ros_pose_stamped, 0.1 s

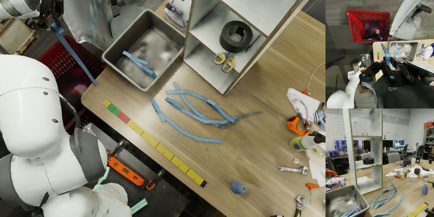R 363 473 570, 0 0 -100, 100 0 0, 19. Camera 224 -94 1320, 19 15 -97, 64 -77 1
pose: {position: {x: 0.3630, y: 0.4732, z: 0.5695}, orientation: {x: -0.709, y: -0.705, z: 0.001, w: 0.001}}
gripper: {position: 0.0188}

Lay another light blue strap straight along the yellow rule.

pose: {position: {x: 0.3625, y: 0.4587, z: 0.5675}, orientation: {x: -0.709, y: -0.705, z: 0.001, w: 0.001}}
gripper: {position: 0.0000}
